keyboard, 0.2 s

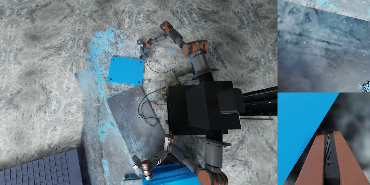R 54 1471 792, -22 97 -6, -43 -4 90, 0. L -14 1137 -378, -30 96 1, -59 -19 78, 72. Camera 1497, 0 98 21, 100 0 0

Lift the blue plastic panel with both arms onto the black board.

R> d2 L> x1
